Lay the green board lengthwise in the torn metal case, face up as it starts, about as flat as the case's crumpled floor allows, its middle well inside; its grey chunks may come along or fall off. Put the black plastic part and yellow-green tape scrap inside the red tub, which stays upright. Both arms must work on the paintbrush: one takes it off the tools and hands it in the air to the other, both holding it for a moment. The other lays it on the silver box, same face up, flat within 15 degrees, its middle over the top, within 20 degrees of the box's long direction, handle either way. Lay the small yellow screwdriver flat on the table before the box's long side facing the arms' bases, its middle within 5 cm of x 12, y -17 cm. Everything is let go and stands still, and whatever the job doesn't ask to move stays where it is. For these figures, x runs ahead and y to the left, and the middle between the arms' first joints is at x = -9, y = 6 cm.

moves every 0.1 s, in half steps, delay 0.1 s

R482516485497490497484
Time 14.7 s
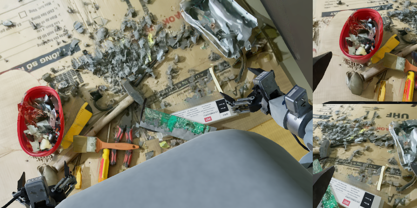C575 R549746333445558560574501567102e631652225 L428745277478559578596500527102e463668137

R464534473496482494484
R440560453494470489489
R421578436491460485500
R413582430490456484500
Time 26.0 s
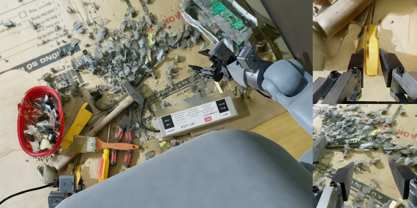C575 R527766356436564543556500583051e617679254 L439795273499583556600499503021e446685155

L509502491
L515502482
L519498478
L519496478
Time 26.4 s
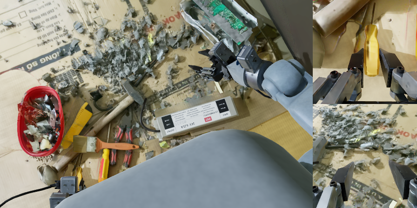C575 R527766356436564543556500583051e617679254 L440795272499583556600499503021e447685154

L513478486
L506460496
L499444502e485478480
L498440499e482476477
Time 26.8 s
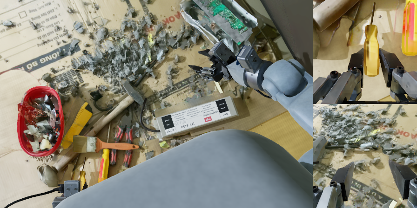C575 R527766356436564543556500583051e617679254 L443791269500583555600499503021e447682151

L500450500
L502464501
L497480501
L498492499
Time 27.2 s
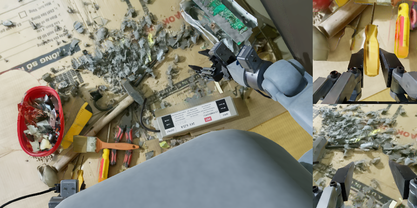C575 R527766356436564543556500583051e617679254 L443782269500583556600499503021e445679148

L496498498
L496498498
L496498498
L496498498
hold
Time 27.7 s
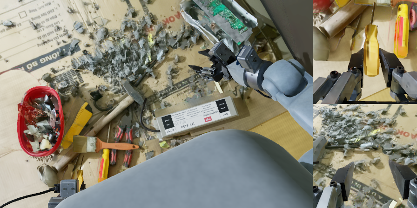C575 R527766356436564543556500583051e617679254 L443782269500583555600499503021e445679148

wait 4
L525500509500510500490
L549502518500520500490
L590502534500536500490
L614504543500548500490
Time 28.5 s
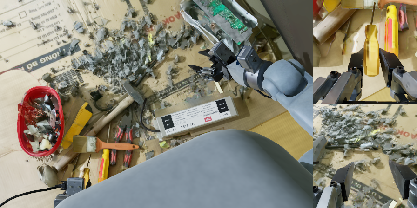C575 R527766356436564543556500583051e617679254 L449782271505583555600499492021e442680150

L629502549500552500490
L629504549500552500490
L633502551500554500490
L629504549500554500490
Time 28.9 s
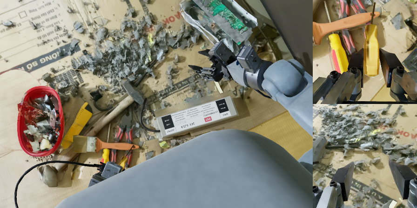C575 R527766356436564543556500583051e617679254 L475783280524583550590499457021e434687163

L630502552500552500490
L630504552500552500490
L630504552502554501490
L626506552502554501490
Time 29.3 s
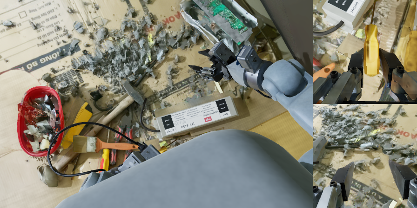C575 R527766356436564543556500583051e617679254 L501783290541583537568499427021e431696185

L618504549500550500490
L610504548501548503490e539520632
L584514538501538503490e541512604
L566520530500526500490
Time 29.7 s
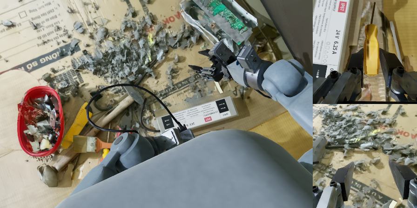C575 R527766356436564543556500583051e617679254 L526783299552583521539499408021e435702210

L527546514499514502490
L510558507499506502490
L496558498
L498542499
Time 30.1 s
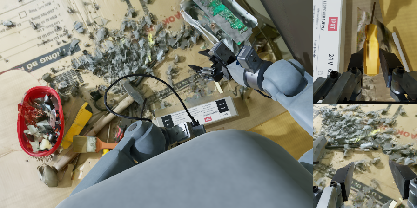C575 R527766356436564543556500583051e617679254 L532791302554583516530499405021e441703220

L499520502499500502521
L499508502499500502521
L501500503502500501517
L501500503502500501505e491496509
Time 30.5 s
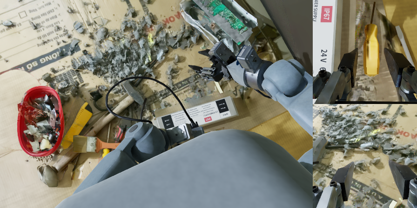C575 R527766356436564543556500583051e617679254 L532795302553583516530499405038e442703220

Le491496509
hold
hold
hold
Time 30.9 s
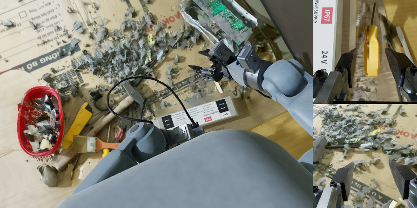C575 R527766356436564543556500583051e617679254 L532795302553583516530499405040e441703221

hold
L498476499
L496452498
L478436501499500508494
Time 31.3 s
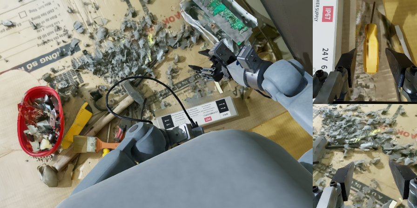C575 R527766356436564543556500583051e617679254 L531793301552584516530499405040e440702221

L457434498494500517494
L422450498491498529495
L400468494490496537500
L415478488489492530500
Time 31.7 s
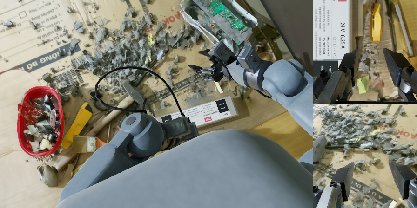C575 R527766356436564543556500583051e617679254 L517784301535593512530500405035e438702219

L424482483488490527500e582516454
L448486490492492518500
L472490494496496509500
L488494497
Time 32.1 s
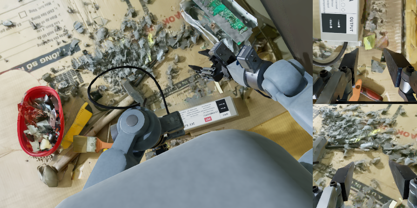C575 R527766356436564543556500583051e617679254 L502781298517598506535500406035e451705211

L501496498
L507498499
L505498498
L504498500
L504498500
L504498500
hold
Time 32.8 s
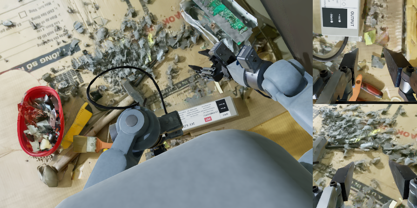C575 R527766356436564543556500583051e617679254 L501780298516598506535500406035e452705211

hold
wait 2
L504522500504496502500
L508542501507494503500
L510554492505494504500
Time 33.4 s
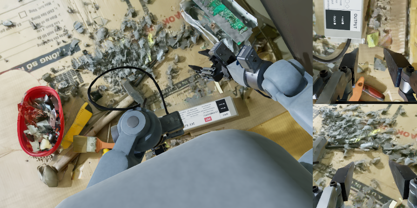C575 R527766356436564543556500583051e617679254 L502782299515598509537503407035e453705210

L510554492504494502500
L507546494e540500479
L501540492500498500500e535500485
L502532496
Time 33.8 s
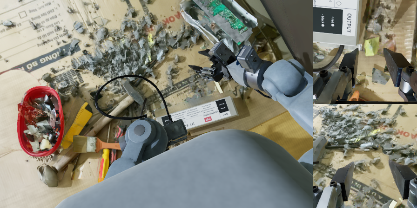C575 R527766356436564543556500583051e617679254 L504792299514598513539506408035e460705206

L500530496
L499516497
L499508497
L499504497499500502466
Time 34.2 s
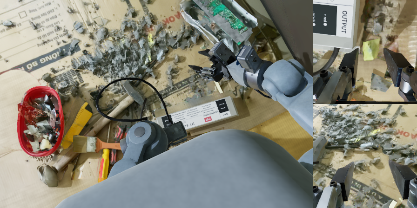C575 R527766356436564543556500583051e617679254 L504796299514598513540506409035e462705205

L499504497499500502466
L501502498500500500477
L501502498500500500481
L501502498500500500481
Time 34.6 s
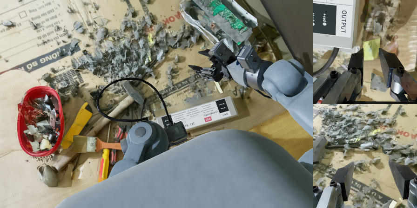C575 R527766356436564543556500583051e617679254 L504796298513598513540507409021e462705205

L499502497500500500481
L498484499
L498464499
L498444504
L499436506
L499446508
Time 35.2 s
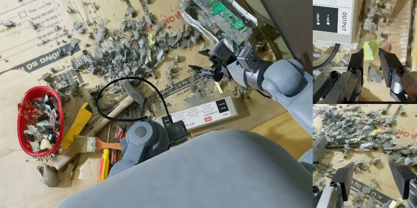C575 R527766356436564543556500583051e617679254 L504789297513598512540505409021e461705204

L498460510e508500497
L497480507e511500496
L503490503
L501496503
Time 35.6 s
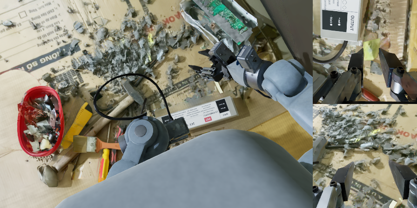C575 R527766356436564543556500583051e617679254 L503783298513598513540506409021e460705204

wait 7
L475494506500502500490
L448490514498504499490
L402482528500506500490
L377476539500508500490
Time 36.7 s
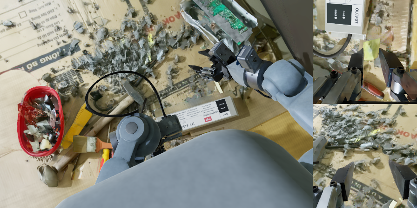C575 R527766356436564543556500583051e617679254 L498781299515598511538505408021e456705205

L359474544500508500490
L359472546500508500490
L356474542499506502490e396476541
L357476541497506501490e388468544
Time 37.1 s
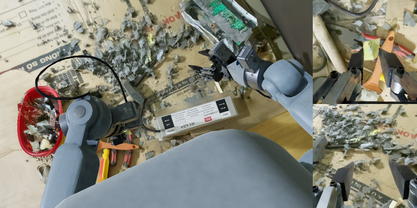C575 R527766356436564543556500583051e617679254 L473776307518598509532503405021e441703211

L352476541499510502490
L356474542498508499490
L357476539497506501490e408452544
L355476540497506501490e404442547
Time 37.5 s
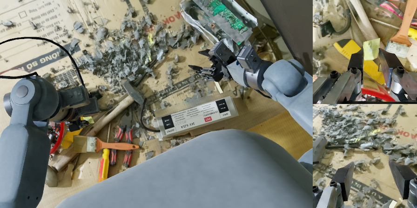C575 R527766356436564543556500583051e617679254 L446771314520598507525501403021e423697219

L359478535497508503490
L373480533497506501490
L406494523e449454534
L425508516497502501490e453456527
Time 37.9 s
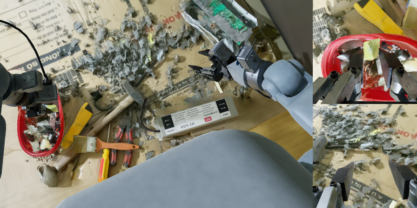C575 R527766356436564543556500583051e617679254 L422766322521598505519500402021e410688227

L454540504
L478560501
L496558494
L498542495e492492507
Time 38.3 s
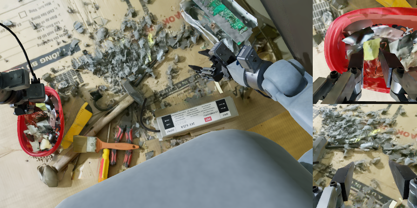C575 R527766356436564543556500583051e617679254 L414773324520598504518500402021e406683232

L498522495500498500517e483486503
L489508495499500502517
L490500498499500502514
L495498502
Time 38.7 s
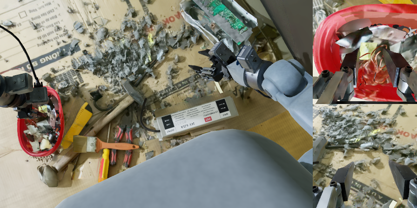C575 R527766356436564543556500583051e617679254 L415778323521598503518500402034e405682232

hold
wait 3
L501476498
L502452496
L520446489503498497539
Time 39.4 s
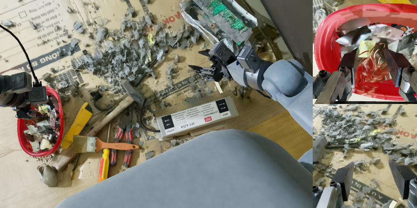C575 R527766356436564543556500583051e617679254 L414775322520598502518499402036e404681231

L536452479503498497539e468482464
L569484450502498495528e473490444
L587506434502498495509
L608522417500496491500
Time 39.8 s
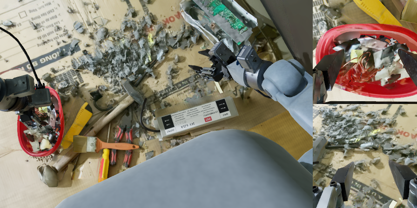C575 R527766356436564543556500583051e617679254 L423768317522597505522500402074e399680223

L612522417502494490500
L612520417502494490500e505510426
L611520414502496490500e508508429
L609520415502496490500
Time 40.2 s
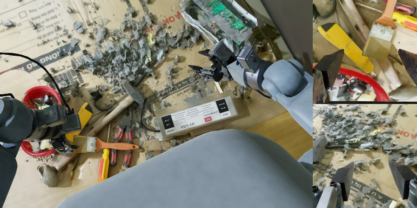C575 R527766356436564543556500583051e617679254 L443772301528596508527500404074e401683208

L612520412502494490500
L612520412502494490500
L612520412500494489500
L609520413500494489500
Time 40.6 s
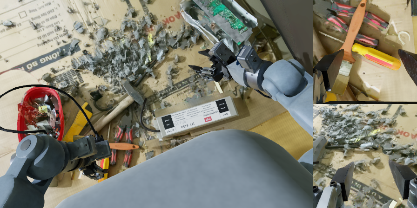C575 R527766356436564543556500583051e617679254 L464777285533594512532501405074e406686194

L610518418502494490500e558520425
L596514427501496492500e560518430
L583510439500496491500
L555506461501496494500
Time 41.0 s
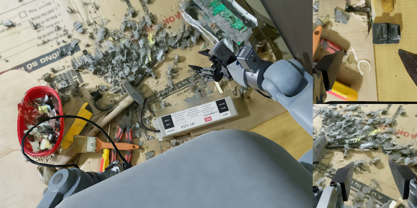C575 R527766356436564543556500583051e617679254 L483781270537592514536500407074e415688182

L539504472
L522502486e524504480
L511500494e519504487
L504498500
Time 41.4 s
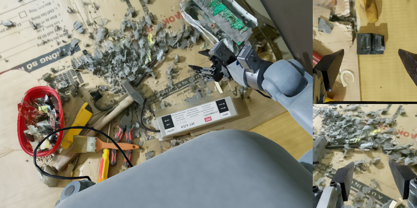C575 R527766356436564543556500583051e617679254 L489782265539591515537499407074e420689177

hold
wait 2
L508518501
L516538503
L515552500
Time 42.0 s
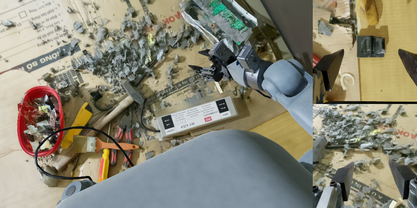C575 R527766356436564543556500583051e617679254 L491784266540591515537500407074e422690177

L513552501
L504544502e533516504
L500536500e531514499
L499532497
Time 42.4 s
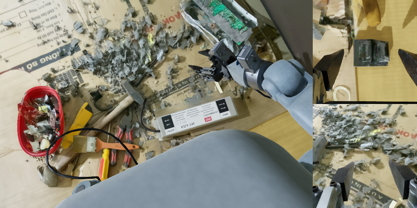C575 R527766356436564543556500583051e617679254 L493792267539591515536500407074e427693178

L497530497
L496518498500502500465
L496508500500502500465
L497502503499500502474
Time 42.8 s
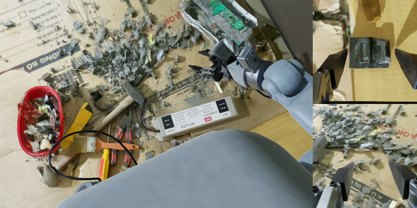C575 R527766356436564543556500583051e617679254 L493796266540590515536499407059e429694179

L496502500499500502486
L496502500499500502486
L496502500500500500486
L496484500
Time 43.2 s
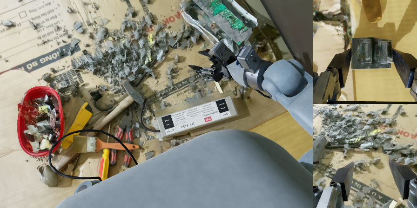C575 R527766356436564543556500583051e617679254 L493796266540591515536499407053e429694179

L496466498
L501444503e502492481
L505434502e505492478
L505446504
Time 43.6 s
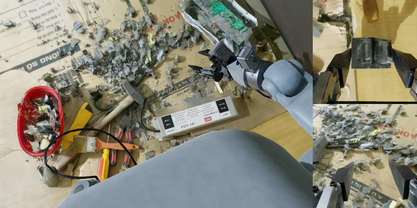C575 R527766356436564543556500583051e617679254 L492790266539591514536499407053e428693177

L503460503
L501480498
L503492499e510500493
Le510502493
